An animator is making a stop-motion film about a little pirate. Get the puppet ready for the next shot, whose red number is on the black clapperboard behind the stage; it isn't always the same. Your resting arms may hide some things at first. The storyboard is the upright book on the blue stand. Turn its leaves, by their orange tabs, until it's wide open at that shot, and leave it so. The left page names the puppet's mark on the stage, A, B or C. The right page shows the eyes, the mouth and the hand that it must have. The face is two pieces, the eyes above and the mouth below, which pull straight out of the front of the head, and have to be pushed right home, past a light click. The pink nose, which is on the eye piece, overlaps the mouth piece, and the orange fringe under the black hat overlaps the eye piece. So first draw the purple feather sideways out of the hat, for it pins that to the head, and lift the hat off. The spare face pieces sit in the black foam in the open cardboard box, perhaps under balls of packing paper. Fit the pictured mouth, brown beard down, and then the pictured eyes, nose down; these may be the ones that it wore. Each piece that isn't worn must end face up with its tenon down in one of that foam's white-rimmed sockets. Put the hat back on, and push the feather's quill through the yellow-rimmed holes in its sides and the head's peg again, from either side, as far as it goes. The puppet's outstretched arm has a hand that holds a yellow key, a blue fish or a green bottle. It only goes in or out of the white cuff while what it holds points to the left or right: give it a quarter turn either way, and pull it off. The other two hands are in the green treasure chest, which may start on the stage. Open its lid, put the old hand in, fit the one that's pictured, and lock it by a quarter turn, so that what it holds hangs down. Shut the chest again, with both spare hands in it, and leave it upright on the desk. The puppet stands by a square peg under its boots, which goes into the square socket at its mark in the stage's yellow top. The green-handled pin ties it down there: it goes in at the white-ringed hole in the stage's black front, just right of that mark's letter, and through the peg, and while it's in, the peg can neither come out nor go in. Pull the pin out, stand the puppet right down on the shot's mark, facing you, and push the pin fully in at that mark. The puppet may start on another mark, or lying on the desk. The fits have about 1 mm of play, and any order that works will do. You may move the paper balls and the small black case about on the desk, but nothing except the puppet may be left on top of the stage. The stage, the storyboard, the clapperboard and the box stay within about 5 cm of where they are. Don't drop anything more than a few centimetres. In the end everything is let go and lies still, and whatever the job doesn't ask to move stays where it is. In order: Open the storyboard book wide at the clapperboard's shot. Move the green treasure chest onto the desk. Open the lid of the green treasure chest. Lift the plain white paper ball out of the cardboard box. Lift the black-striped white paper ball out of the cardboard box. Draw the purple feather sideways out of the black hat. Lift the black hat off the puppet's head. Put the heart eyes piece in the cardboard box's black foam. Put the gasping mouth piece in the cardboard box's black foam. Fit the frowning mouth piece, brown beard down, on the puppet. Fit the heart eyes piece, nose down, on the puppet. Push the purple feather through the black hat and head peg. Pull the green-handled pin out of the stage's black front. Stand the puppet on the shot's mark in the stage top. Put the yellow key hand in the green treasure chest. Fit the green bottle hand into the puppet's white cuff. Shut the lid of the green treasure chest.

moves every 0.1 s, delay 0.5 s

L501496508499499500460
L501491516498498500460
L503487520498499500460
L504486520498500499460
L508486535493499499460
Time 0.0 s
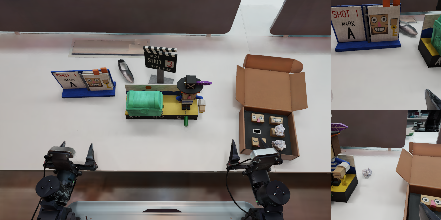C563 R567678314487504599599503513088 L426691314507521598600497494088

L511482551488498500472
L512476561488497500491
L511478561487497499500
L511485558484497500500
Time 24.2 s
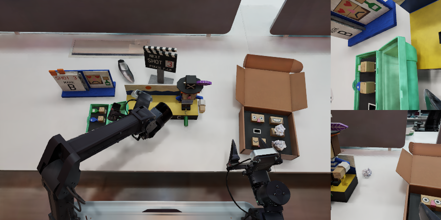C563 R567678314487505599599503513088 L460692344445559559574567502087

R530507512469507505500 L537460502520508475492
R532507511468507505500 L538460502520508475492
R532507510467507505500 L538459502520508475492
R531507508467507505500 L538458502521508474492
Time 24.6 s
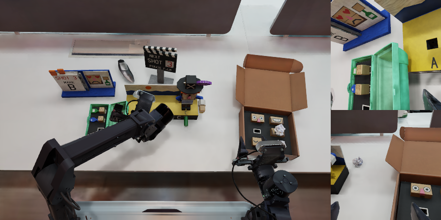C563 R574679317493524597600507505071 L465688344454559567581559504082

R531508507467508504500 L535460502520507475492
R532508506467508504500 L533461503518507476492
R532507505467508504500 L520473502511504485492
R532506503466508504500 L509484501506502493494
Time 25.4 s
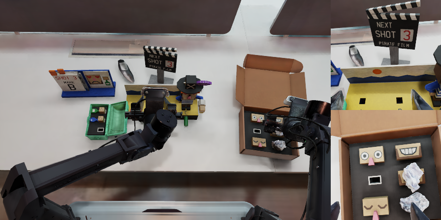C563 R599682329503588548596511475071 L492662345498533594600503501060

R499518496 L500495501
R500506500 L500498501
hold
R499499497
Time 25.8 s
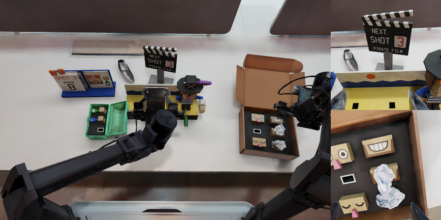C563 R611687333501599511593503464071 L494661345500531595600500500056

R498499496
R498499496
R499499497
R499499498
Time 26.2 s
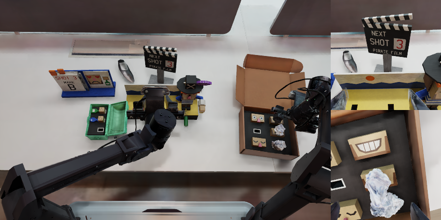C563 R611694332501600507593502463071 L494660345501530595600498500056

R499499499
hold
hold
hold
hold
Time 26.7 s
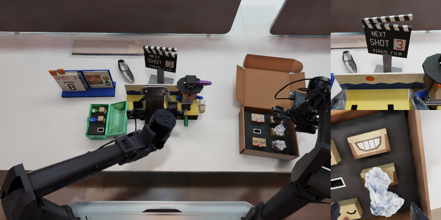C563 R611694332500600506593502462071 L494659346501530595600498500056

R501507503501500499500
R503515506502500498500
R504519507
R504520506
R502522503499500499500
R501523500
R501515500
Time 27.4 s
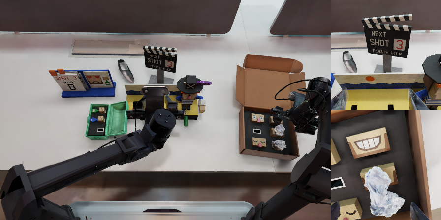C563 R611695332500600507592502462071 L494659346501530595600498500056

R502507502
R502502502500501499495
R501502501499501499495
R501502501499500499492
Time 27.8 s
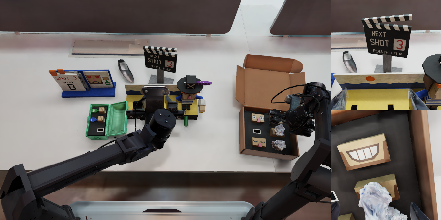C563 R611702332501600507592502462071 L494659346501530595600498499056

R502502501499500499492
R502502501499500500492
R501500501500500500492
R500500500500500500492
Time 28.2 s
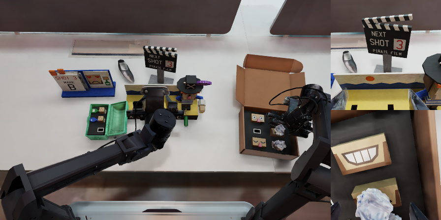C563 R611705332501600507592502461068 L494659346501530595600498500056

R500500499500500500492
R500500499500500500492
R500500500500500500492
R500500499500500500492
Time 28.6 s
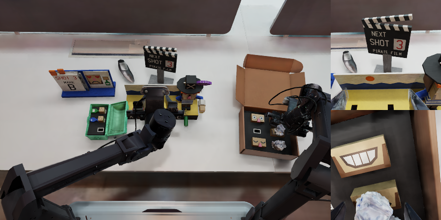C563 R612705333502600507592501461057 L494659346501530595600498500056

R500500499500500500492
R500500500500500500492
R500500500500500500492
R500500500500500500492
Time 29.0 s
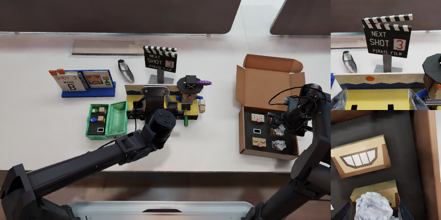C563 R612705333501600507592501461045 L494659346501530595600498500056

R500500500500500500492
R500500500500500500492
R500500500500500500492
R500500500500500500492
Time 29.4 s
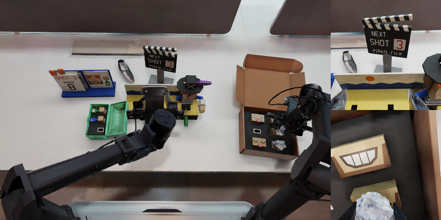C563 R611705333501600506592501461035 L494659346501530595600498500056

R500500500500500500495
R500500500500500500495
R500500500500500500506
hold
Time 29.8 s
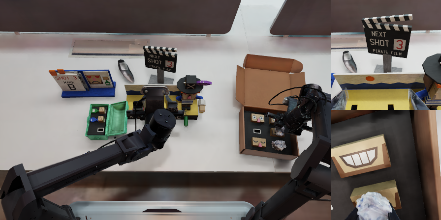C563 R611705333501600506592501461025 L494659346501530595600498500056

hold
hold
R502487499
R504474498
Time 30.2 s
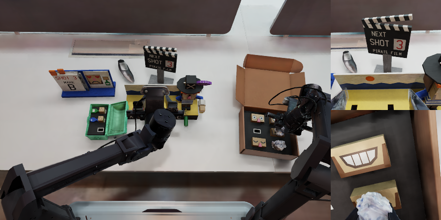C563 R611705333501600506592501461024 L494659346501530595600498500056

R523477498500504500500
R541487497501508500500
R552498496500510500500
R552503496500510501500
R551505497500509501500
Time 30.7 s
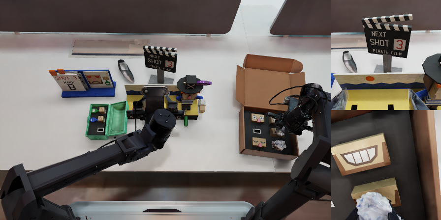C563 R612703332501600506592501461024 L494659346501530595600498500056

R550507497501509501500
R533522498501506501500
R517534499
R506539505
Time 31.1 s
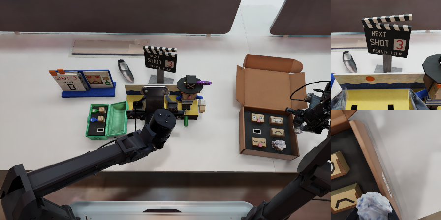C563 R625698332503600507588500452024 L494659346501530595600498500056

R505538508503499499500
R502529505502499499500
R499522502501500501500
R498512501
